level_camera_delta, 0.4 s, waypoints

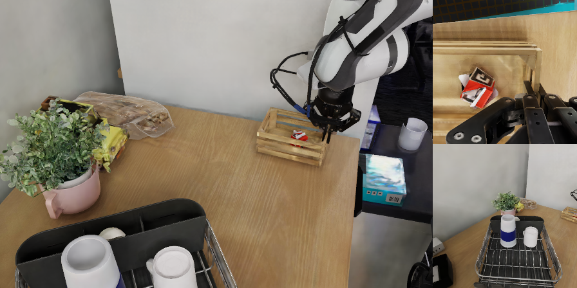R 260 685 840, 1 100 0, 93 -1 -37, 6. Camera 736, 0 64 76, 100 0 0

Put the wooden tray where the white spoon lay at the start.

R498506502501500501494
